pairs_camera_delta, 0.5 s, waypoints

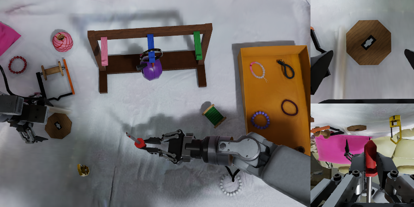R -35 113 1153, -94 -3 35, -15 94 -29, 16. L -304 55 1221, 42 23 88, -11 97 -20, 97. Camera 1229, 0 -32 -95

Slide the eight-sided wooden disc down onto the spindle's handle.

R: position x=+0 y=-1 z=+0 rotation rx=+0.0 ry=+0.0 rz=+0.1 grip=-16 | L: position x=+12 y=+7 z=+21 rotation rx=-0.3 ry=-0.2 rz=-0.1 grip=+1
